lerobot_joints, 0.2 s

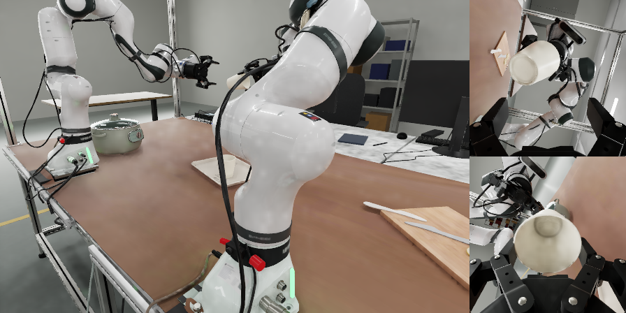R joints -12 43 56 -89 53 131 -45, 552 37 382, -23 95 -23, 50 -9 -86, 78. L joints 5 -2 -21 -133 -105 111 30, 516 166 412, 19 -98 -5, 22 -1 98, 88. Camera -379 -819 469, 68 66 -33, 70 -72 0
{"right_j1.pos": -12.0, "right_j2.pos": 42.9, "right_j3.pos": 56.5, "right_j4.pos": -88.8, "right_j5.pos": 53.4, "right_j6.pos": 130.5, "right_j7.pos": -44.9, "right_grip.pos": 88, "left_j1.pos": 4.8, "left_j2.pos": -2.4, "left_j3.pos": -20.6, "left_j4.pos": -132.9, "left_j5.pos": -105.1, "left_j6.pos": 110.7, "left_j7.pos": 29.7, "left_grip.pos": 100}

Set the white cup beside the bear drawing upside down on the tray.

{"right_j1.pos": -17.3, "right_j2.pos": 43.5, "right_j3.pos": 61.7, "right_j4.pos": -92.4, "right_j5.pos": 59.9, "right_j6.pos": 129.3, "right_j7.pos": -51.4, "right_grip.pos": 43, "left_j1.pos": 4.0, "left_j2.pos": -3.6, "left_j3.pos": -21.3, "left_j4.pos": -133.6, "left_j5.pos": -109.7, "left_j6.pos": 111.4, "left_j7.pos": 30.7, "left_grip.pos": 100}
